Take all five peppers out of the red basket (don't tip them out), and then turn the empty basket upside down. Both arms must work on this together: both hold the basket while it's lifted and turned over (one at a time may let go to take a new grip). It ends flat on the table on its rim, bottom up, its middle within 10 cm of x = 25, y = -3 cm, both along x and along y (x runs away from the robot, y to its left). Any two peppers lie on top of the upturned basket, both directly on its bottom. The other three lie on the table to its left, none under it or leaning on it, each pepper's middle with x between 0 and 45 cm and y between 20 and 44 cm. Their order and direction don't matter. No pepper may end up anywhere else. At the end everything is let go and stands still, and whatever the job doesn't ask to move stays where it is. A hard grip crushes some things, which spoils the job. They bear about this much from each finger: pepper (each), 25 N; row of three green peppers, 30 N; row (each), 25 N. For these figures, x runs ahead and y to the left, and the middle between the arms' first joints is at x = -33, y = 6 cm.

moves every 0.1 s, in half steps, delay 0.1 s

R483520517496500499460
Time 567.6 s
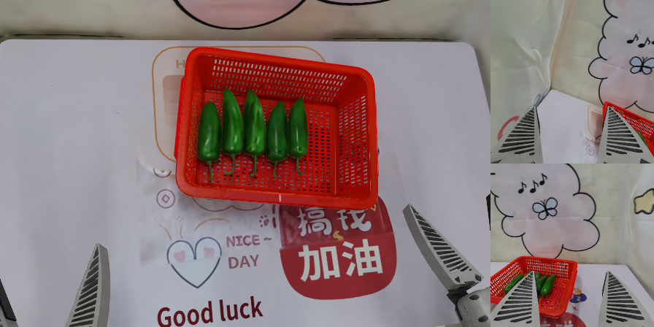C572 R594634274485534593599500516118e600600111 L468638254484533593591469526119e510599094

R466540533494500499460
R448556554492500499460
R438568566489500496483
R432568573489500496492
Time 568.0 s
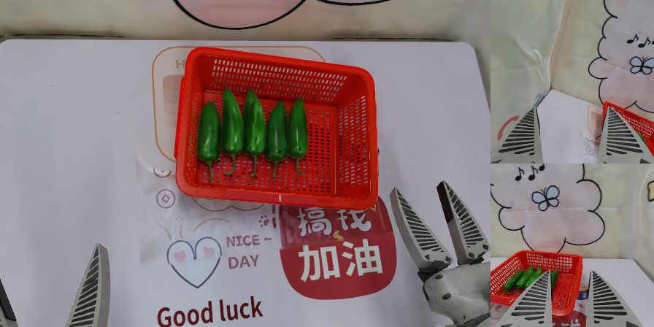C572 R586644281486540591599500516062e600611119 L468638254484533593591469526119e510599094

R434566576490502496500
R436568574489502496500
R436570574489502496500
R436570576486502498500
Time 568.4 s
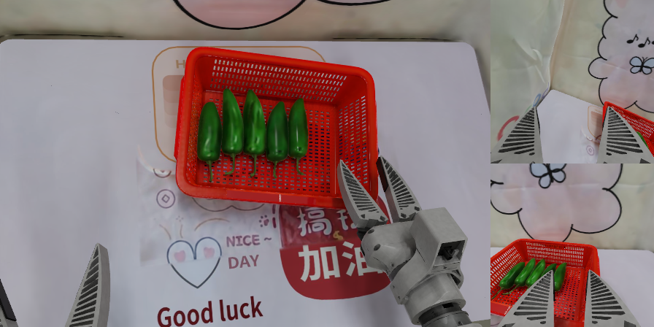C572 R572660294487549586599499515058e594627139 L468638254484533593591469526119e510599094

R436572574484500497500
R448572568476500496500
R455574561470502495500
R474546546474502496500
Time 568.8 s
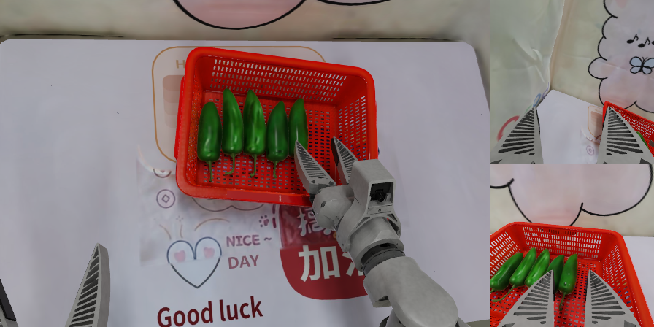C572 R560677307489562577599499515058e583635160 L468638254484533593591469526119e510599094

R491526531478500496500e476506591
R503510517490500498500e493504552
R501498508
hold
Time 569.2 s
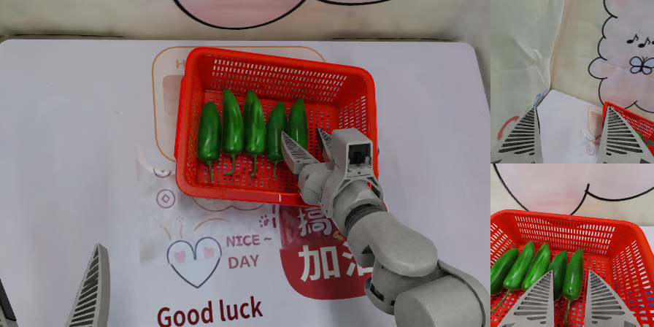C572 R557683312490571569599499515058e578636176 L468638254484533593591469526119e510599094

R504500501
R504500501
R504502501
hold
R507506505498502500490
R513510508498502500490
R508506510498502500495
R505508509
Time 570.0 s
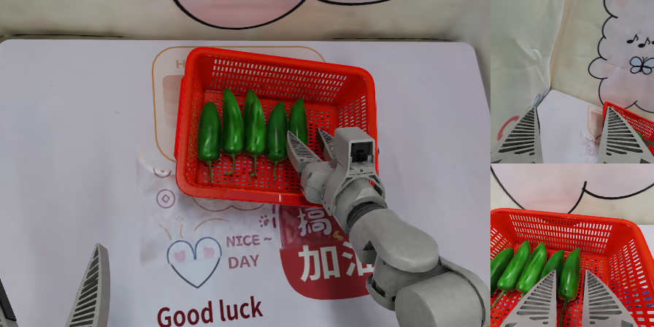C572 R559684313491572569599499514047e578636176 L468638254484533593591469526119e510599094

R504512511
R505510509
R502510511
R500514510
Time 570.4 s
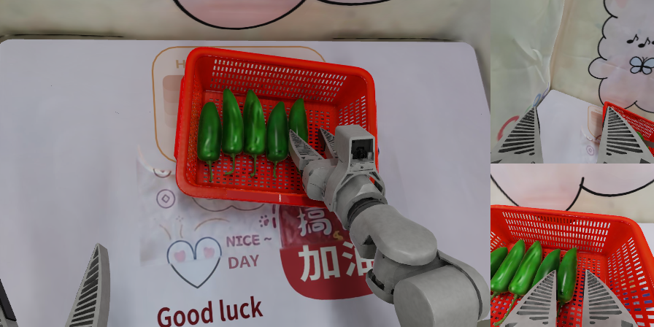C572 R561687314492572569599498513047e578637178 L468638254484533593591469526119e510599094

R501512508
R503514505e517506509
R507518507e521508510
R511516506
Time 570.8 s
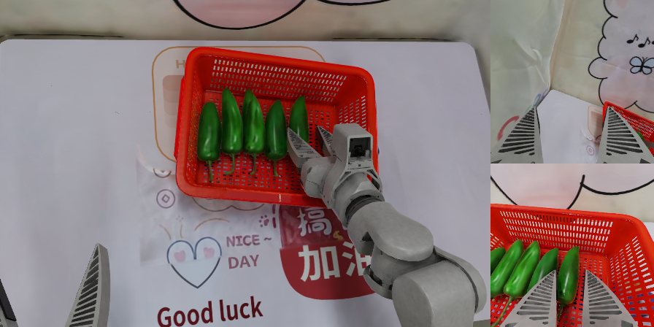C572 R561689316491572569599499514047e580637178 L468638254484533593591469526119e510599094

R509516506
R507518507
R505514505
R501502504
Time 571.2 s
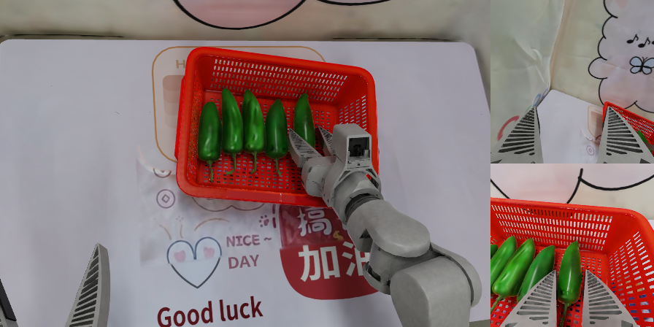C572 R562692317492572569599498514047e581638179 L468638254484533593591469526119e510599094

R497498504
R498498502
hold
R498498502
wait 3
R498500500500500500495
R498500500500500500495
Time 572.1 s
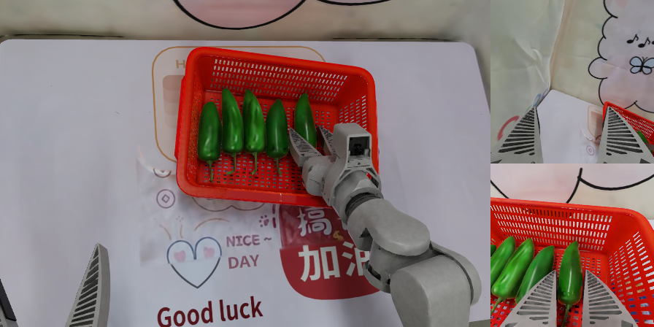C572 R563692317492572569599498514046e581638179 L468638254484533593591469526119e510599094

R500500500500500500495
R500500500500500500495
R498500500500500500495
R500500500500500500495
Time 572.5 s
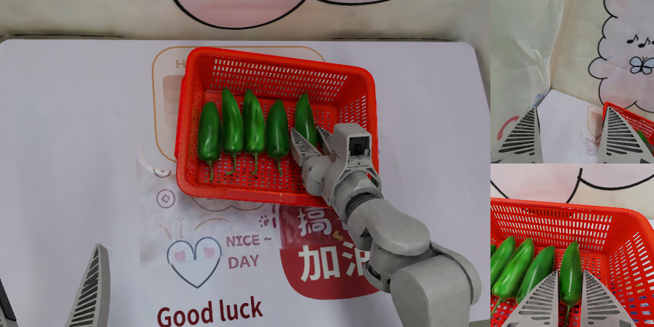C572 R563692317492572569599498514040e581638179 L468638254484533593591469526119e510599094

hold
hold
hold
R500476500506500501495 L525512519497504504460
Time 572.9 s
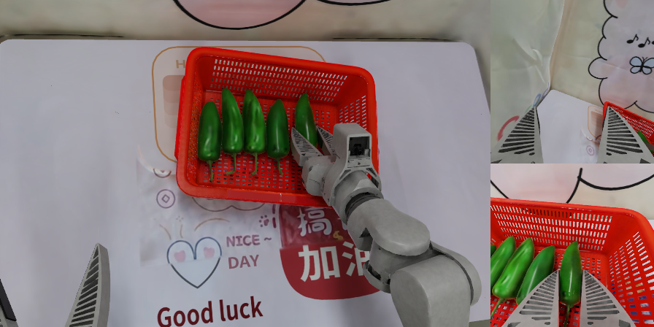C572 R563692317492572569599498514038e582638179 L468638254484533593591469526119e509600094

R500452502514500500507 L552526538495510505460
R498418500524500502500 L577538556495514507460e424566529
R503398496530502503500 L588542568494516511483e419582547
R529394495530500503500 L597544572492520513493
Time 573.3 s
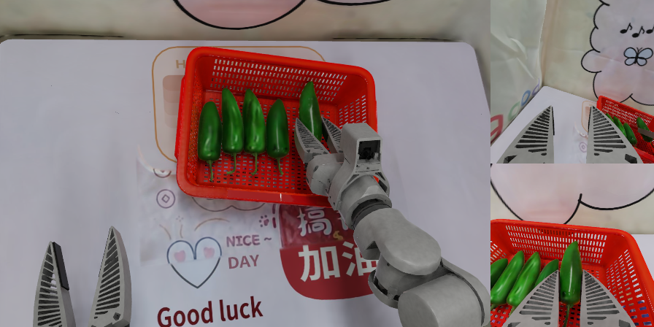C572 R562679318490563577599499513038e584638173 L480644262489535593594473522061e502609099

R550400494530500503500 L593542573492518511500
R582428494522498502500 L591540575494518511500
R601458491512496500500 L589540574494518513500
R615482494507498497500 L589540574494516513500
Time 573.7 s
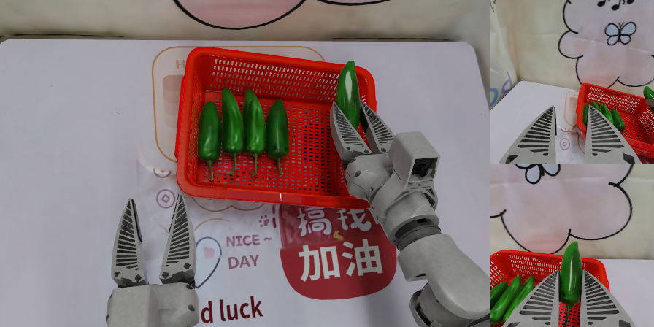C572 R574661318488548587599499514038e593638164 L500653276498540591598481510057e494625115

R611496493502496498500 L587540574494516511500
R609518495494496499500 L586542576492516511500
R606534498490496498500 L586542576492516513500
R581572504480496497500 L586540578492516513500
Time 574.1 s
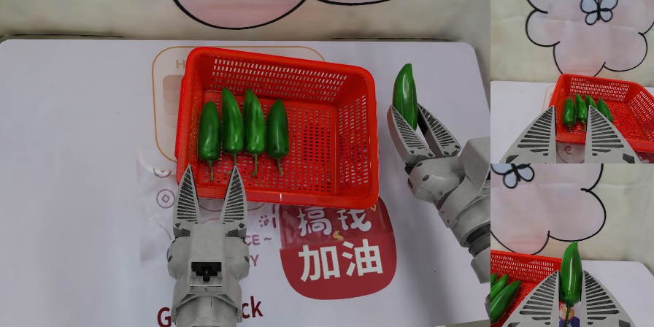C572 R598661317487548587599499516038e605639164 L519663290506546588599489499057e493636136

R557596510475498494500 L584540578492516511500
R526604515470498495500 L584540578490514510500
R509606516470500495500 L584542578488514512500
R497580516478500496500 L576548574480514513500
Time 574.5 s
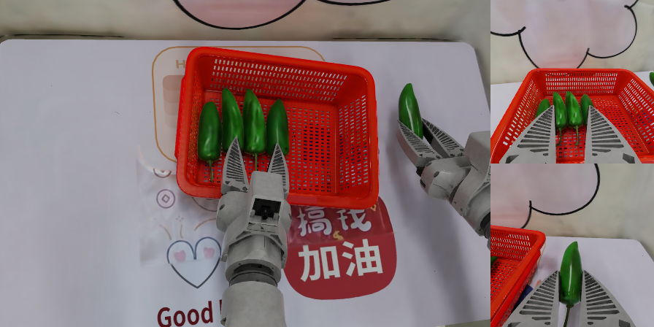C572 R608681319487563576598499517038e611640174 L538674304512554583599496488057e496640159

R504558513485500495500 L563552570472512511500
R505538509489500496500 L536536549472506507500
R505528505492500497500 L513522531477502506500
R504514503 L505508515487500504500e505482556
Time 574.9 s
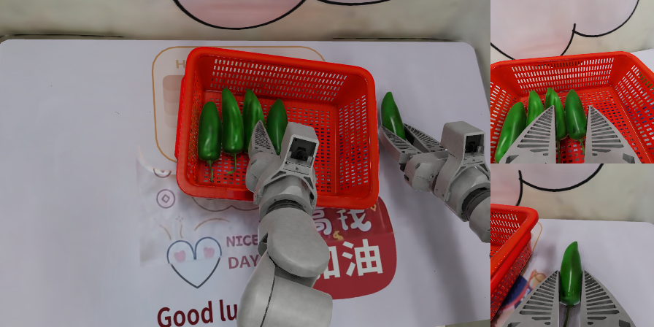C572 R607692321488571569598499518038e612640183 L548685314513569571598500482057e502637183

R502506500 L505496507e496494524
L497498504
hold
hold
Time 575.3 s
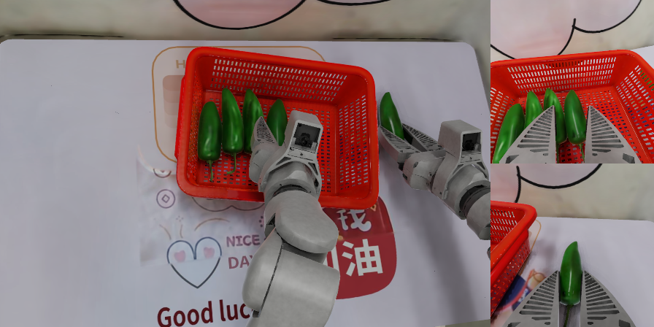C572 R607693322488572569598499518038e612640184 L548685315512572568598500482057e503635189

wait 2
R502500500500500500514 L507504495500498500494
R502500500500500500512 L512508492500496500494
R500500500500500500507 L516508493
R500492498502500500500 L509504495
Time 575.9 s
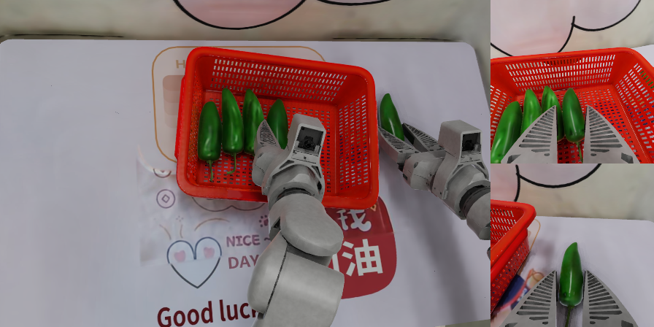C572 R608694322489572568598498518048e612640183 L550686314511572568599500483051e504635188

R501484496504500501500 L502502498
R501480494506500501500 L502502500500498500500e487502506
R503480492508502501500 L502502500e484500507
R501480492508500501500 L497502504
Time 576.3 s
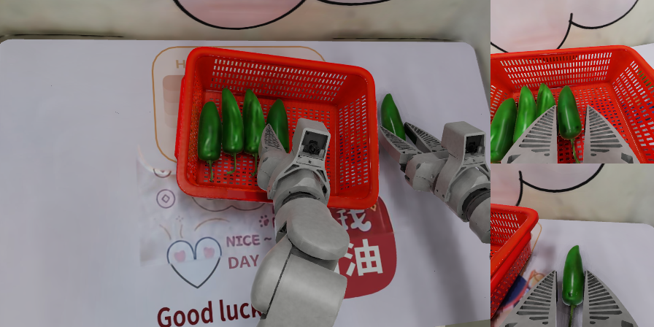C572 R608691321489571570598498518048e612640182 L552687313512573568599500484051e504635188

R503480492508500501500 L500502502502498500500
R503480494508500503500 L504502501
R499480492506500503500 L504504499
R497480491506500503500 L504504499e486500508
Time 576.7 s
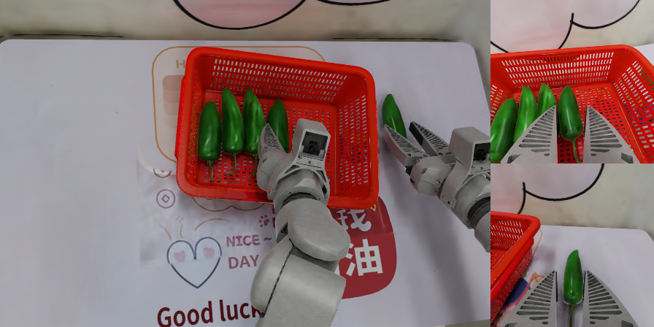C572 R609687320489567574598497517048e612640177 L551688314510572568599501484051e503635188

R497486495 L504502501500498498500e482500509
R498496498 L495506507
Re509498493 L498512510
Re511498494 L501512508
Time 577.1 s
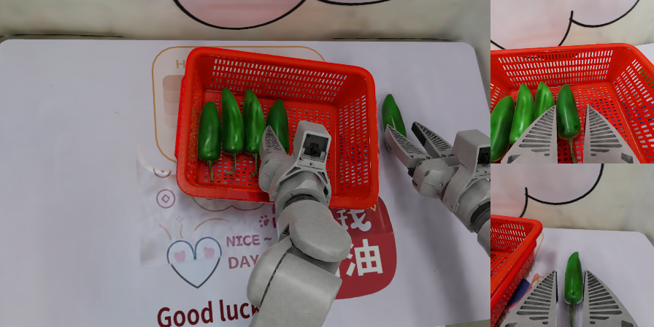C572 R608685319488565575598498517048e612640175 L552689313511572568599500485051e501636189

R504498499 L505512509
L509516508e483496517
L507514507e480496519
L494512511
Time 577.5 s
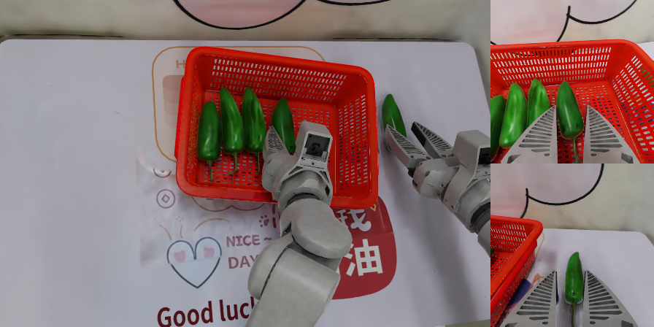C572 R608685319488565575598498517048e613640175 L554692314511572568599499485051e499635190

L500512512
L501512506
L499504504e488496512
Le488498510
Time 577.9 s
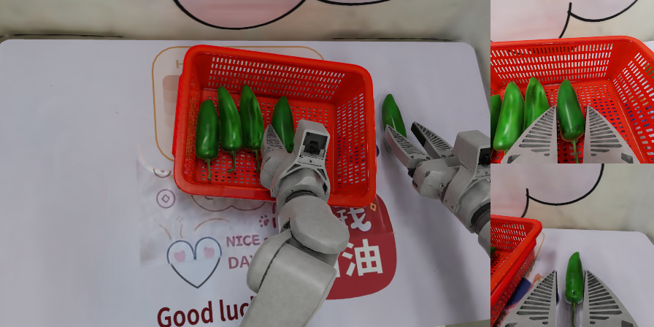C572 R608685319488565575598499517048e613640175 L554695316511572568599499485051e498635192

L493500505
L497498504
hold
hold
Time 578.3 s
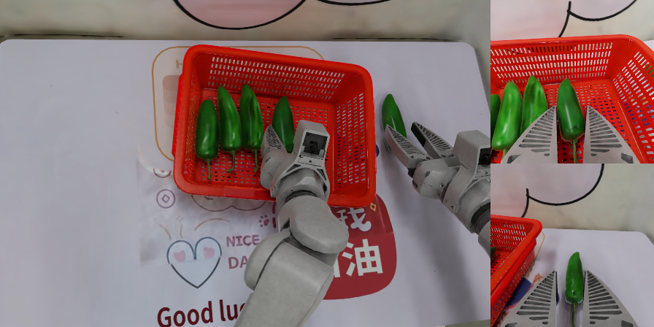C572 R608685319488565575598499517048e613640175 L554695316511572568599499485051e496635193

L500498502500500500495
L500500502500500500495
L500500500500500500495
L500500500500500500495
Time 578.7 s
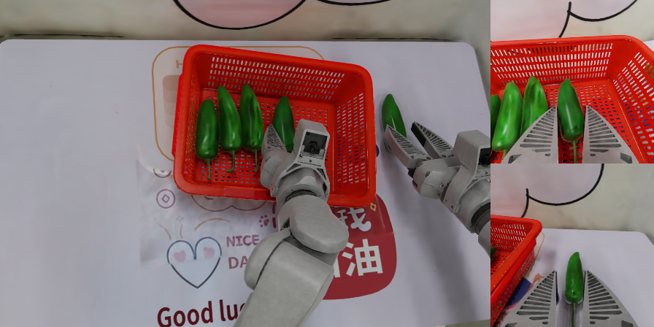C572 R608685319488565575598499517048e613640175 L554695316511572568599500485047e496635193

L500500500500500500495
L500500500500500500495
L500500500500500500495
L500500500500500500495
